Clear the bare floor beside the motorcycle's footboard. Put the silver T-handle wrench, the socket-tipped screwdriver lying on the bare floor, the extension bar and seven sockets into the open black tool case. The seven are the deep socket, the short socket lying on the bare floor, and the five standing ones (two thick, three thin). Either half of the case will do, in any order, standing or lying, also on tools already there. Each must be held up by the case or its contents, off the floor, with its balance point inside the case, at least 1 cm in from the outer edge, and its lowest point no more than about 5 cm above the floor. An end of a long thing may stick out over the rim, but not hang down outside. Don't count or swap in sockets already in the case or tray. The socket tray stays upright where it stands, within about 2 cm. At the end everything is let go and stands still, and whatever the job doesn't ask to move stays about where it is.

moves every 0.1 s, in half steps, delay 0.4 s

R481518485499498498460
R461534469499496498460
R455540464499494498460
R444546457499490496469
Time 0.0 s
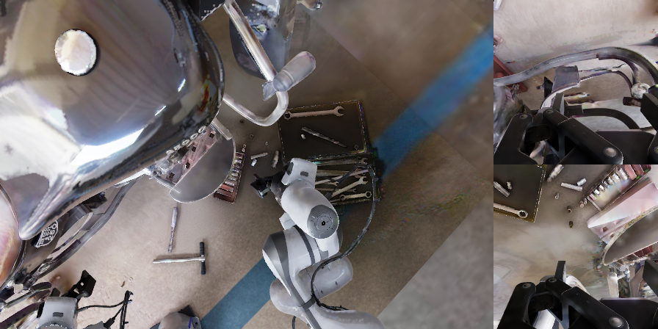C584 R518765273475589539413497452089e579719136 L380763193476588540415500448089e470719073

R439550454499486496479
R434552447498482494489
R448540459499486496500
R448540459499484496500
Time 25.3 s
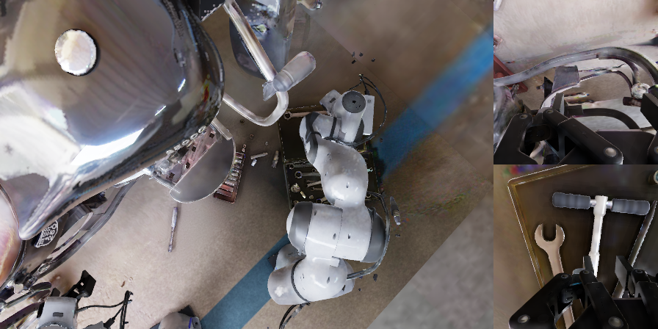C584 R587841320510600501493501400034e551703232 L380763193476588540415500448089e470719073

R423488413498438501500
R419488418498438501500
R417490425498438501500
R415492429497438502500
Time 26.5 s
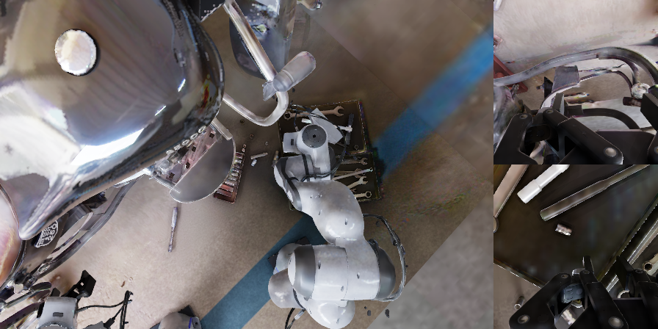C584 R558841297512599503569494427034e550695212 L380763193476588540415500448089e470719073

R441498460497454500500
R452498461498466501500
R460498465498474501500
R463498465498478501500
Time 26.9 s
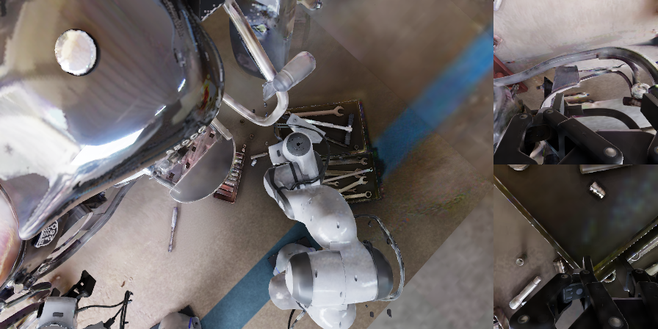C584 R546842293511599505586493450034e549694210 L380763193476588540415500448089e470719073

R466498466498482501500
R470498468498484501500
R474496470500486500500
R478496472500486500500
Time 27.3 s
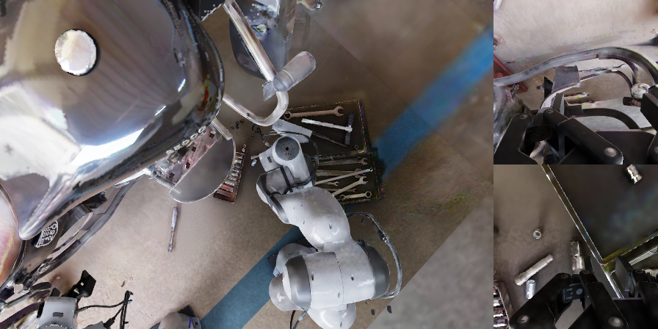C584 R539843291510599506593493463034e547694210 L380763193476588540415500448089e470719073

R480498470500488500500
R480498470498488501500
R484498472498490501500
R489498473498492501500
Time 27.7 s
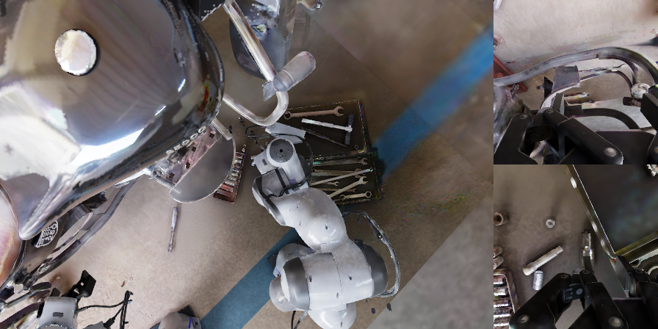C584 R534843290510599507595493468034e547694210 L380763193476588540415500448089e470719073

R495498474498494501500
R496498475498494501500
R496498475498494501500
R496496475498494501500
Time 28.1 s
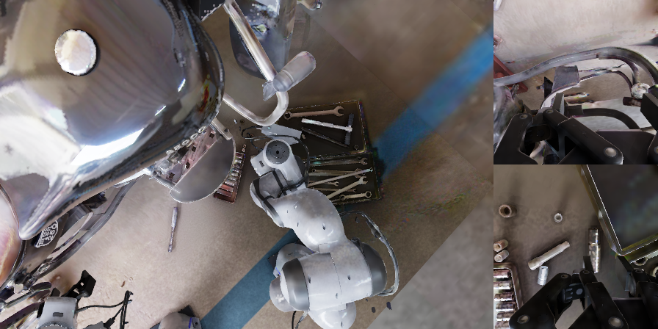C584 R532843290510599507595493471034e546694210 L380763193476588540415500448089e470719073

R498498474498494501500
R498498474498494501500
R498498474498494501500
R497496477498494501500
R497496477498494501500
R498496478
R498494481
R499494483
R499492483
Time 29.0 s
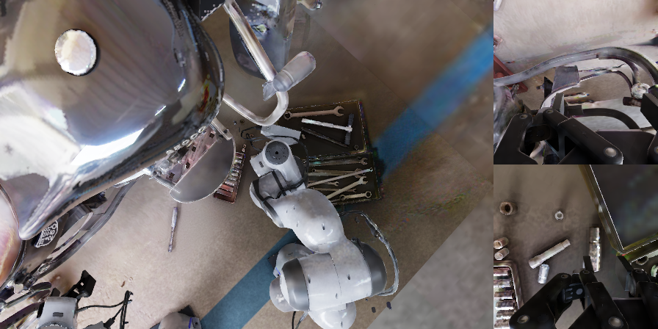C584 R531844289509599507596493472034e546694210 L380763193476588540415500448089e470719073

R499492483
R499492483
R499492483
R499492483
R501494484
R501494489
R504496495
R503498498
hold
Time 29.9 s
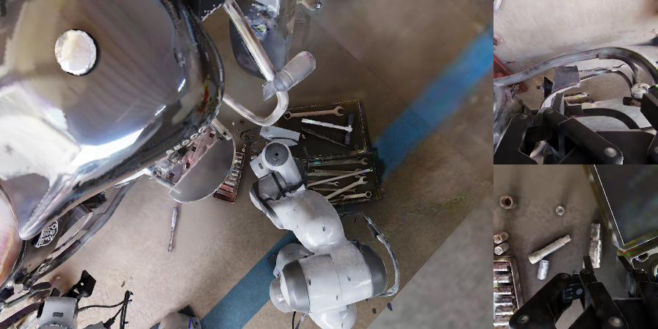C584 R531844288509599507596493473034e546694209 L380763193476588540415500448089e470719073

hold
hold
R503522500
R503540500
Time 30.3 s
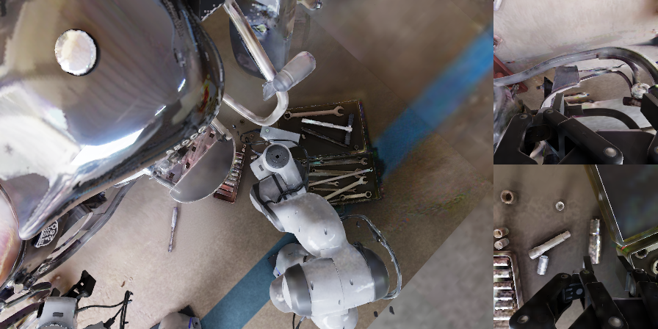C584 R531843286509599507596494474034e547694207 L380763193476588540415500448089e470719073

R501542502
R502552503
R502554506
R501546507
R502544509
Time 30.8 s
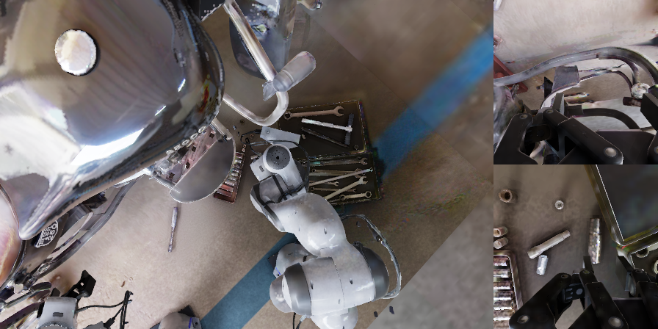C584 R531844286508599507596494474034e547694208 L380763193476588540415500448089e470719073

R502540509
R501538512
R501532512
R503532513
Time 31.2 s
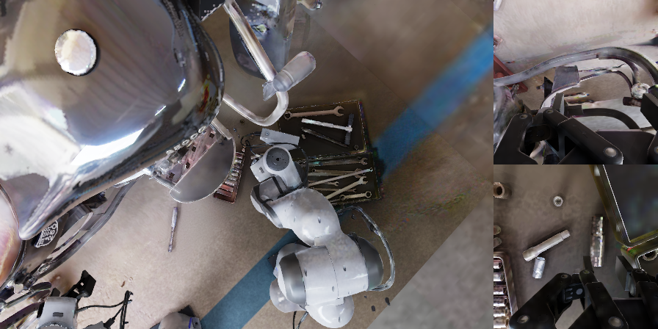C584 R531849285508599507596494474034e544695213 L380763193476588540415500448089e470719073

R501532514
R501534514
R502532516
R501528517
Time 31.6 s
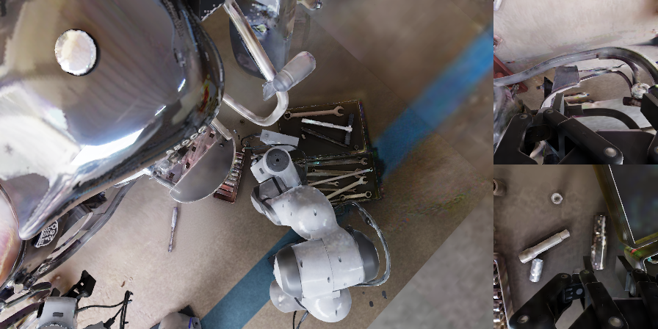C584 R531853285508599507597494475034e543696216 L380763193476588540415500448089e470719073

R501522517
R501518517
R501516517
R499514516
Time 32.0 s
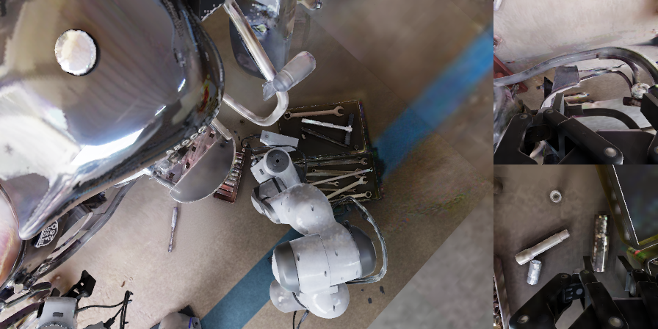C584 R531855284507599507597494475034e542697219 L380763193476588540415500448089e470719073

R499514516
R499514516
R499514516
R499514516
R500514513
R500512510
R499508506
R498504501499502498466
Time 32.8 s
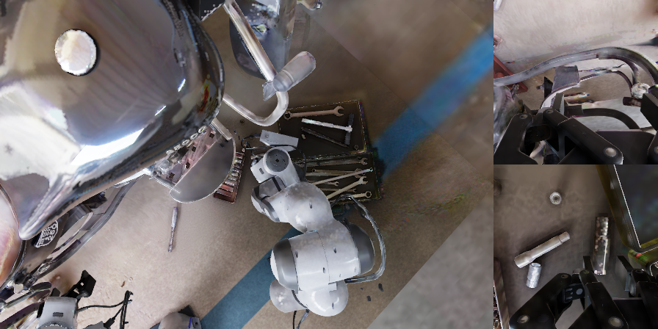C584 R531856285508599507597494475034e541698220 L380763193476588540415500448089e470719073

R499500498500502500466
R499498498500500500468
R498496497500500500478
R498496497500500500480
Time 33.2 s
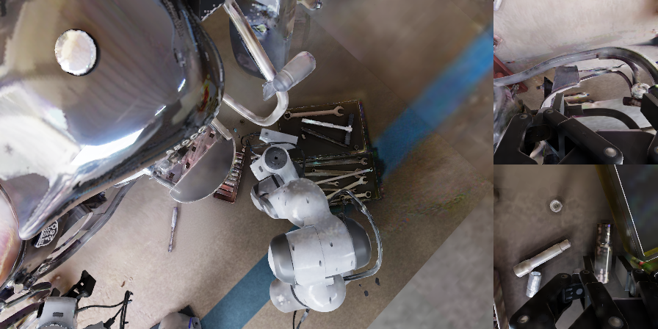C584 R531858287509599506596493474033e540699223 L380763193476588540415500448089e470719073

R498496497500500500480
R498496497500500500480
R498496497
R498496497
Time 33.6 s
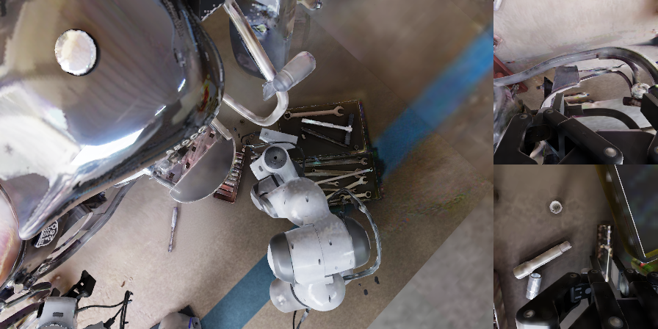C584 R531858287509599506596493474019e540699223 L380763193476588540415500448089e470719073

R500496497
R500496497
R502496499
R502496499
R502496499
R502496499
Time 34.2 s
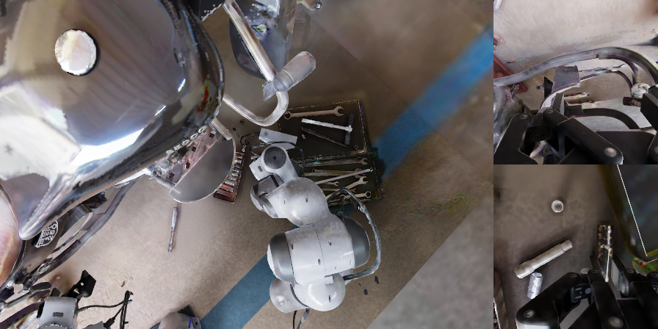C584 R531858287509599506596493474019e540699223 L380763193476588540415500448089e470719073

R502496499
R502496499
R502496499
R502496499
R502496499
R502496499
R502496499
R502496499
R500496497
R502498496
R502498496
R504500495
R504500495
R504500495
R504500495
R504500495
R504500495
R504500495
R501500494
R501500494
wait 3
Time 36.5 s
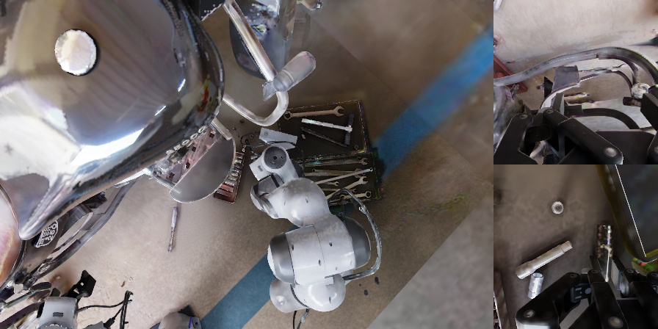C584 R531858287509599507596493474019e540699223 L380763193476588540415500448089e470719073

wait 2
R500462500
R500426497
R511400491501508502490
R521386484503516500490
R543410467502530503490
R563438454502540503490
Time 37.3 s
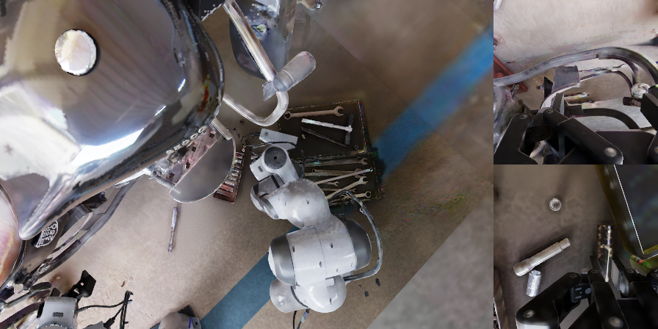C584 R531856286510599506596492473019e541698220 L380763193476588540415500448089e470719073

R578468447502546503490
R584488445501548502490
R561496461503536500490
R554498468503532500490
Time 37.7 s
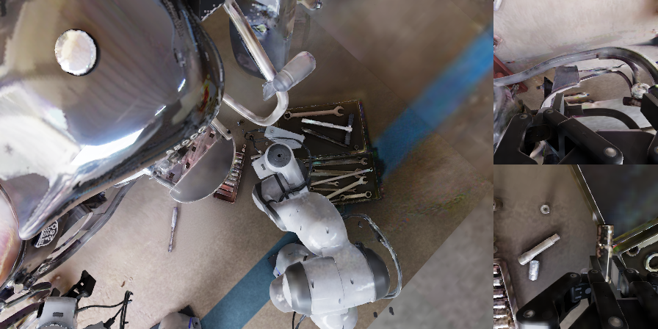C584 R535843285511599505593492465019e548693206 L380763193476588540415500448089e470719073

R552498472503532500490
R553510474503532500490
R548518478503530500490
R539522482503524500490
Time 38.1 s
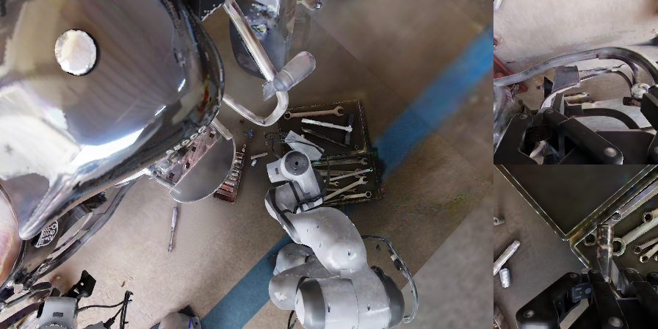C584 R547840277511599502584492446019e554692197 L380763193476588540415500448089e470719073

R525520493504518502490
R512524503505510504490
R504526512507506502490
R501530514506504501490
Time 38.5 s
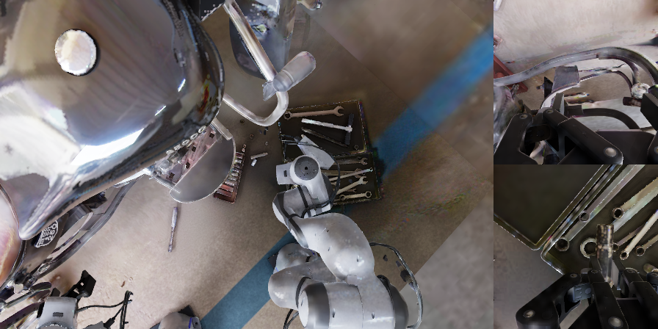C584 R555842272512599500574491434019e555692194 L380763193476588540415500448089e470719073

R502532516
R501534517
R502534519
R502532519
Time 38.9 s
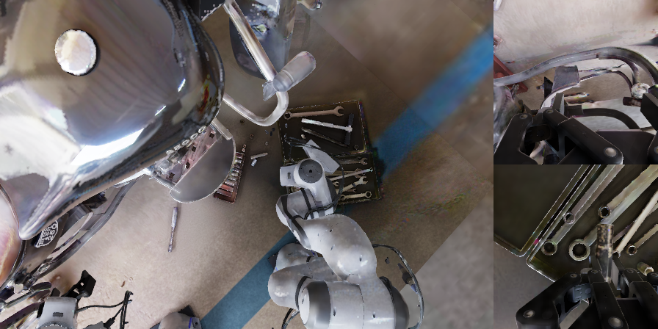C584 R557844269512599499571491430019e556692194 L380763193476588540415500448089e470719073

R502526519
R503520520
R502514522
R503512523
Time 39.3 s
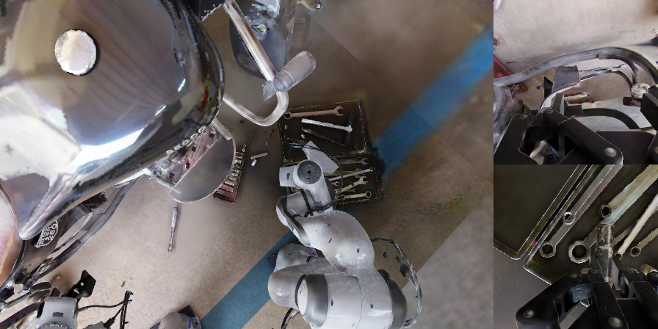C584 R557847269512599499570491429019e555692198 L380763193476588540415500448089e470719073

R503510523504500502514
R503510523504500502513
R503510523504500502513
R503510523504500502506
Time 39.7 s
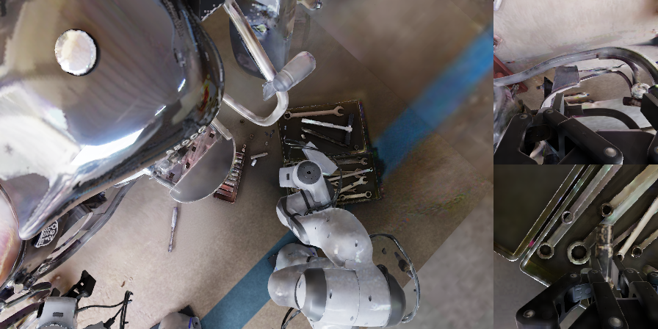C584 R557848268512599499570491429019e554692200 L380763193476588540415500448089e470719073

R503510523
R503510520
R504508515
R502506509
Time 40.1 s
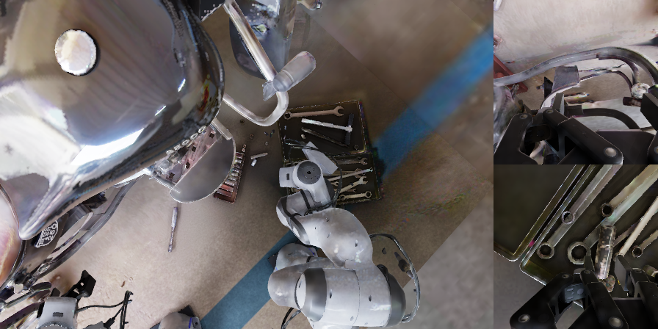C584 R557848269512599499570491429033e554692201 L380763193476588540415500448089e470719073

R501504504
R501504504
R501504504
R501504504
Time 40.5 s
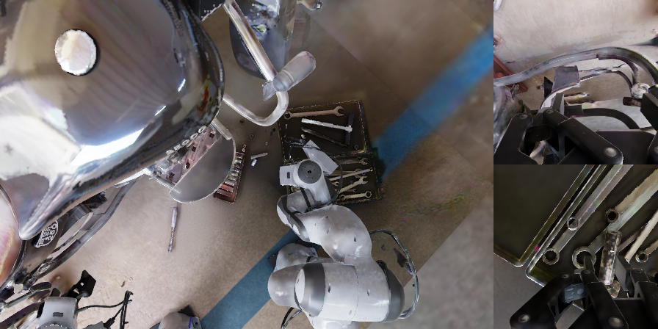C584 R557849271511599501570492429033e554693202 L380763193476588540415500448089e470719073

R501504504
R501504504
R501504504
R501504504
R501504504
R501504504
R501504504
R492466499
R485426494
R455394481500510500514
R424370468503518500514
R401374458505532504512
R394388448507542502500
R399406439507548502500
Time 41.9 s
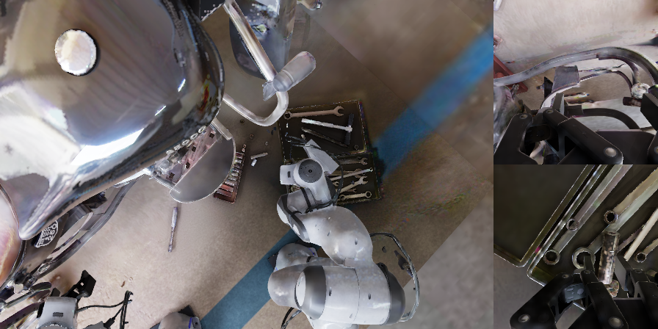C584 R558846271512599500569492428034e555693199 L380763193476588540415500448089e470719073

R405420437505552504500
R412428439505554504500
R415430442505554504500
R417432442506554501500
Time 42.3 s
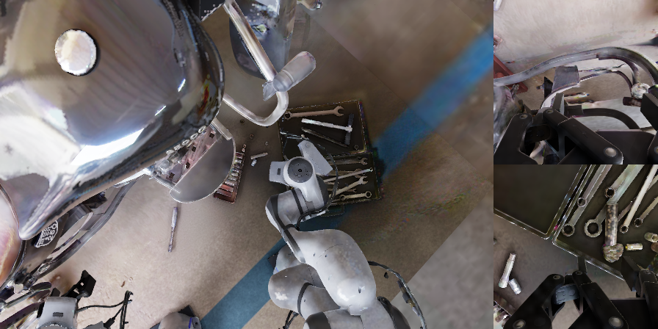C584 R546830270511599501558494418047e558693179 L380763193476588540415500448089e470719073

R416430444506556501500
R417426448506556501500
R416424451506556501500
R419424451504554502500
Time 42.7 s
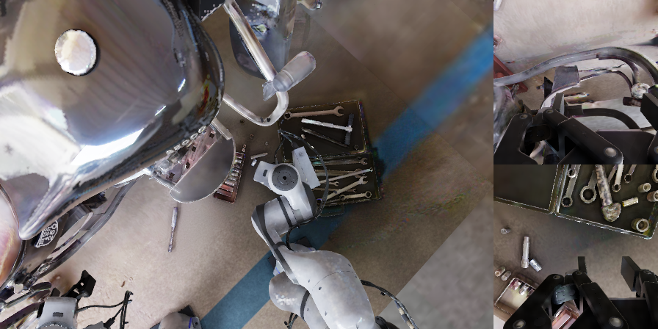C584 R533821264509600501535498406047e560696166 L380763193476588540415500448089e470719073

R419424451504554502500
R418430450503554500500
R417436448503554500500
R439454457502540499500
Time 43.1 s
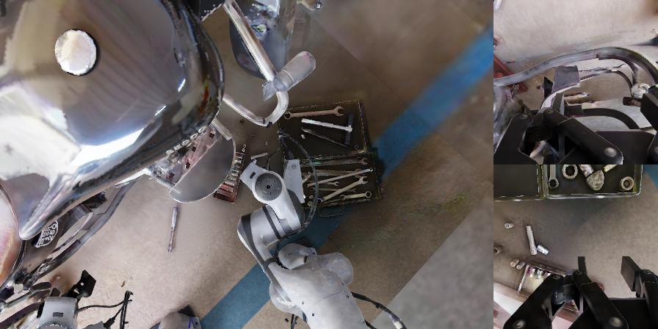C584 R520812259508600502508502400047e562699158 L380763193476588540415500448089e470719073

R436468456502540499500
R430476453502544499500
R444482457500536497500
R434492455500538497500
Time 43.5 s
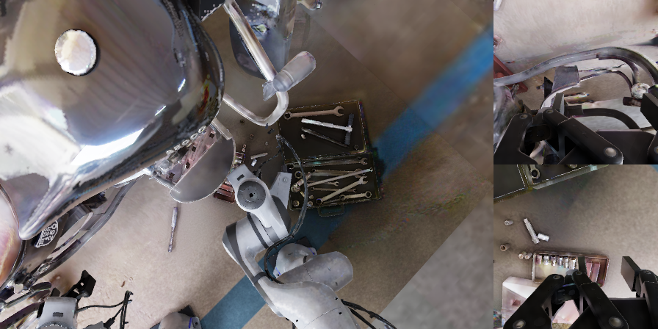C584 R508803255506600503482504402047e562701154 L380763193476588540415500448089e470719073

R426500454499542498500
R438504459498534497500
R430512458499536498500
R423520459500542500500
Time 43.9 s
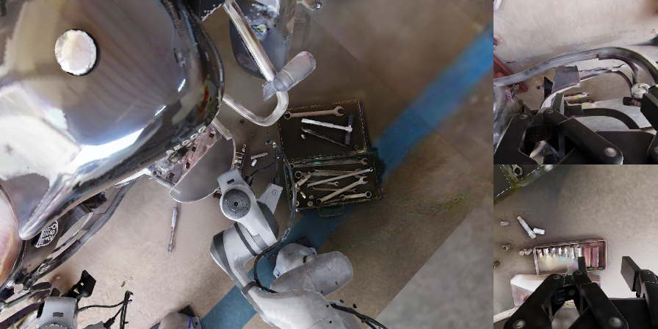C584 R499800251506600505464507407047e561701153 L380763193476588540415500448089e470719073

R436518466500534500500
R430526465502538499500
R426532466503542500500
R438528472503534500500
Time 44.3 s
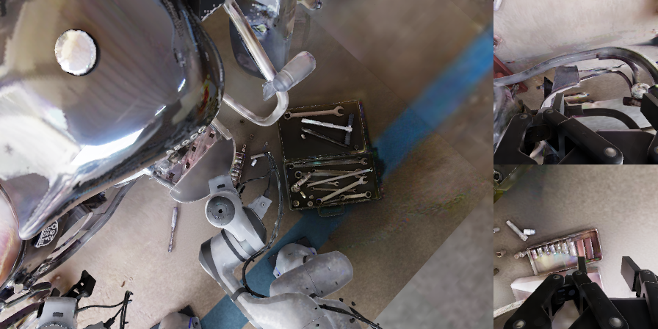C584 R490801247506600505448507415047e558700154 L380763193476588540415500448089e470719073

R435534472503538500500
R431538473503542500500
R443532478500536500500
R438538475500538500500
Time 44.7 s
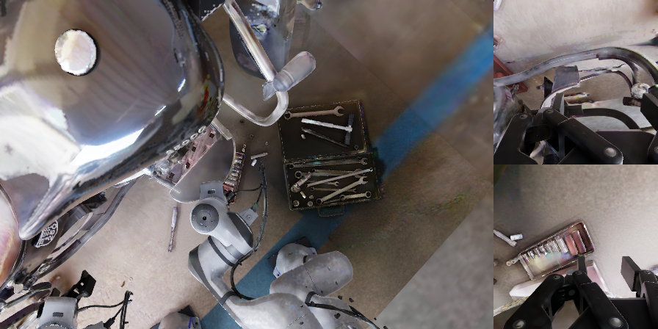C584 R481805243506600505433508426047e554699157 L380763193476588540415500448089e470719073

R431544473501544502500
R443536476501536502500
R438542472501538502500
R434548470503542500500
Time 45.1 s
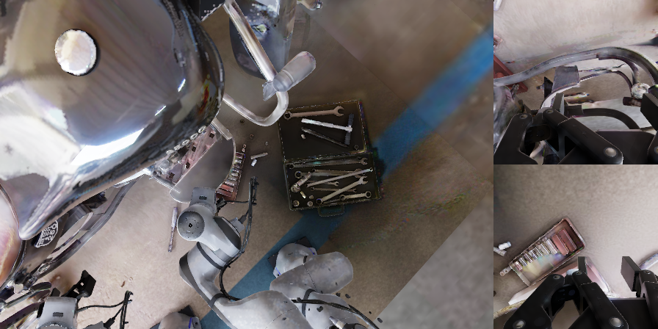C584 R472810239506600506421509439047e549697161 L380763193476588540415500448089e470719073

R446538476502536499500
R441544473502538499500
R436548473502542499500
R448540479502534499500
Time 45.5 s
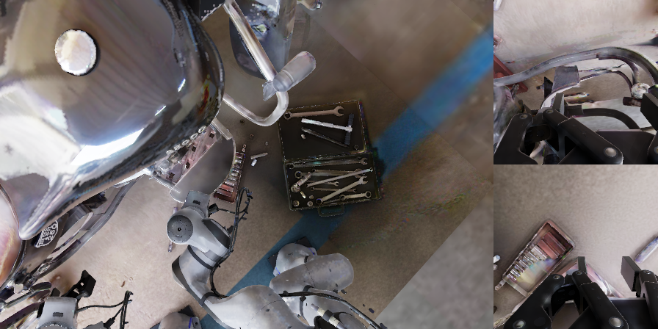C584 R464816237506600507411508455047e543695167 L380763193476588540415500448089e470719073

R442546474502536499500
R434548473503540500500
R443538476501534502500
R434544467500534503500
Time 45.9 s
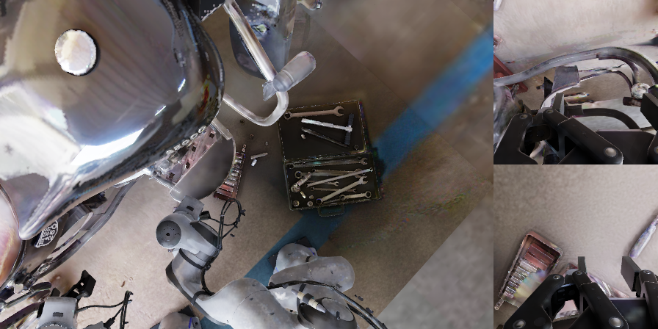C584 R456823234506600507404508473047e537694174 L380763193476588540415500448089e470719073

R431546467498534504500
R427550465498534504500
R425550459494528505500
R437548461490522503500
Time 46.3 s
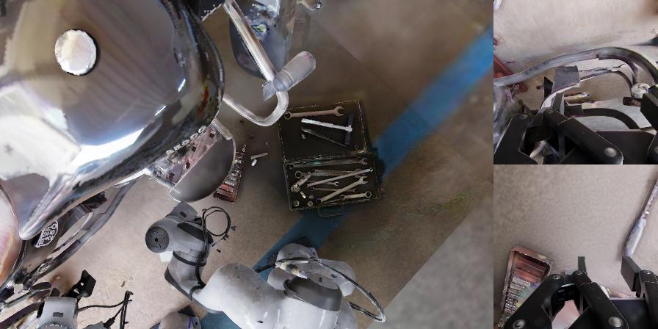C584 R449829232508599510401509490047e531694188 L380763193476588540415500448089e470719073

R451542467493514498500
R462532474498510494500
R471522479502508493500
R478514484505506494500
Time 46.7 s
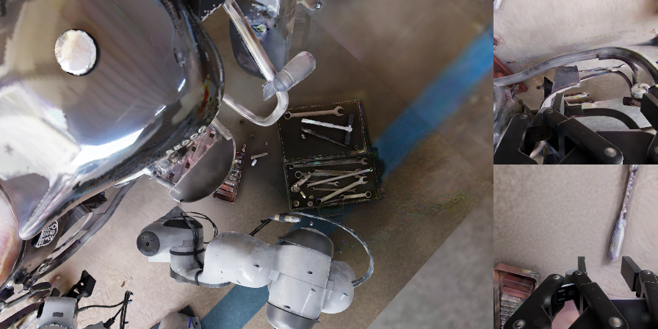C584 R440835229506599510400506504047e529697210 L380763193476588540415500448089e470719073

R484512489505504494500
R488510491505504494500
R491510492507504492500
R491510492507504492500
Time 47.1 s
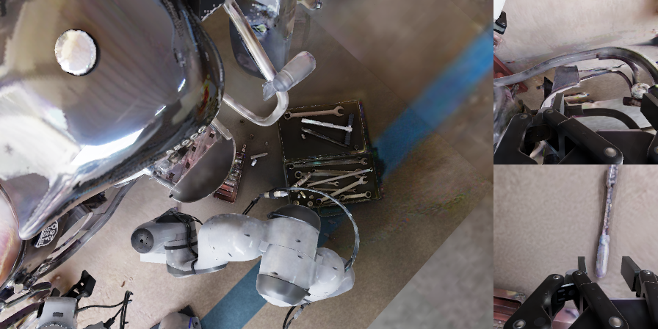C584 R434840226505600505400504508047e524702221 L380763193476588540415500448089e470719073

R494508492507502492500
R498504494507502492500
R502500496507502492500
R503498498507500492500
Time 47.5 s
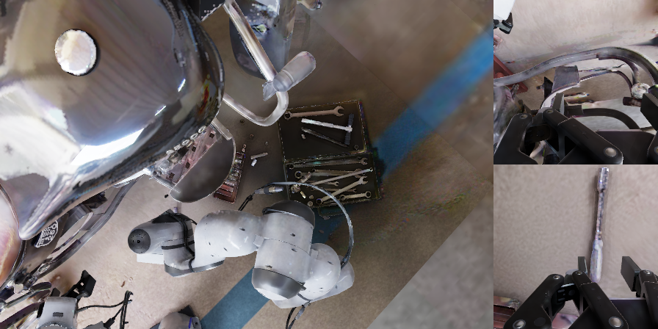C584 R432842225505600505401504510047e522704223 L380763193476588540415500448089e470719073

R504498499507500492500
R506498498507500492500
R506498498508500494500
R506498498508500494500
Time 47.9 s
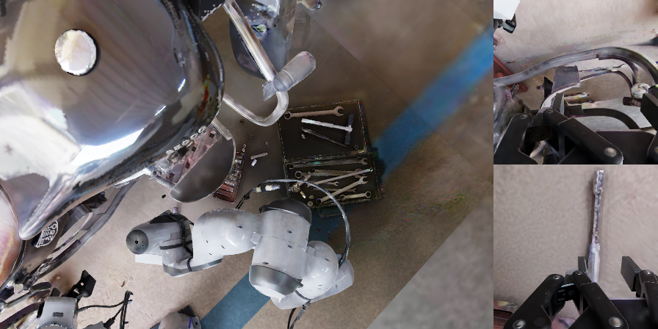C584 R431843224505600505401505511047e520705224 L380763193476588540415500448089e470719073

R506498498508500494500
R506498495507500492500
R506498495507500492500
R505498496506500495500
R504498499505500496500
R504498502505502496500
R504498502505502496500
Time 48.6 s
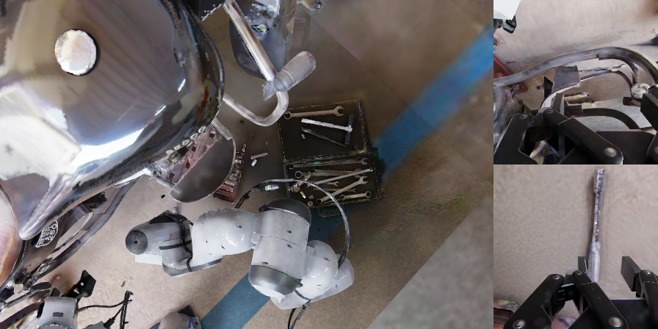C584 R431843224506600505401505510047e520706224 L380763193476588540415500448089e470719073

R504498499505500496500
R504496499505500496500
R503496498
R503496498
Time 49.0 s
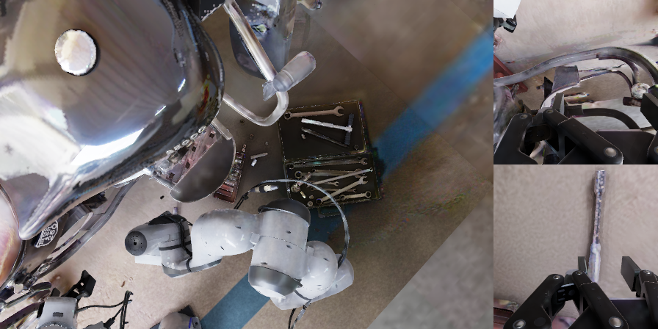C584 R431843224506600506401506511047e520706224 L380763193476588540415500448089e470719073

R503496498
R503496498
R503496498
R504496499
R504498502
R504498505
R504498505
R504498505
R504498505
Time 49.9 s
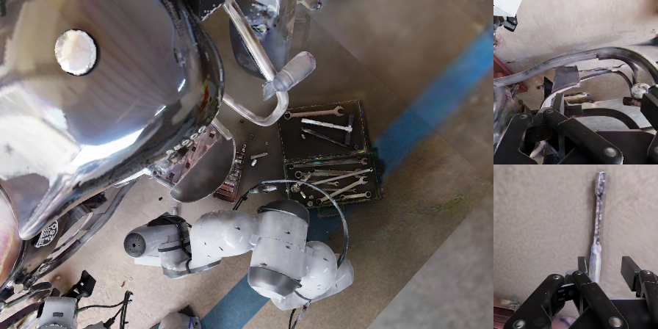C584 R431843223507600506401507511047e519706224 L380763193476588540415500448089e470719073

R502498503
R502496503
R501496502
R501496502
R503518500
R504538499
R503540498
R499546493
R495546491495498504500
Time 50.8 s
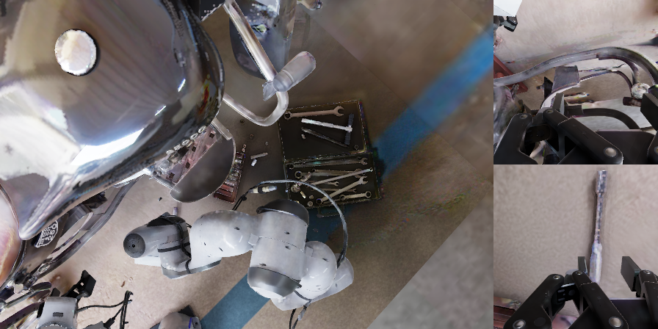C584 R431843224508599507401507511047e519706224 L380763193476588540415500448089e470719073

R491540492494498505500
R490538490494500505500
R487536490492500506500
R487534490492500506500
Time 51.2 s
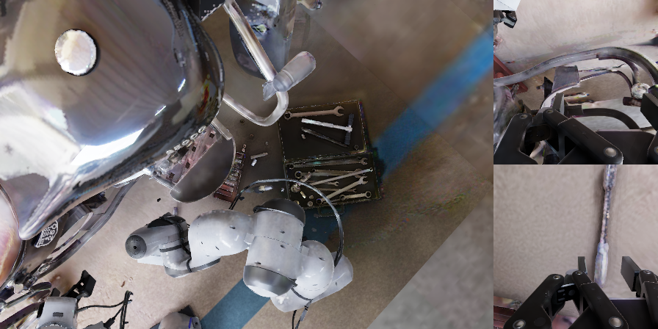C584 R433848225510599510401509511047e517707224 L380763193476588540415500448089e470719073

R487528487492500506500
R489526489494500505500
R489526489494500505500
R489528489495500506500
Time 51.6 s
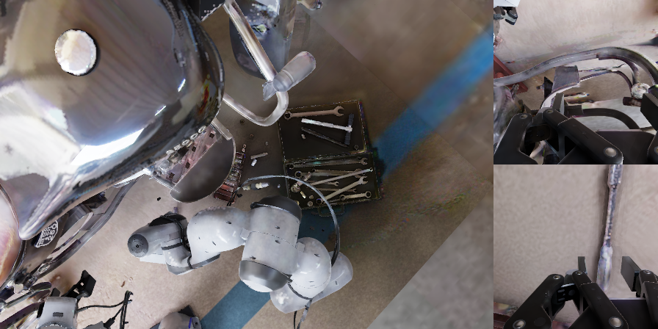C584 R433852226510599511401509511047e515709226 L380763193476588540415500448089e470719073

R487528487495500506500
R489524486494500505500
R489518486492500506500
R489514486492500506500
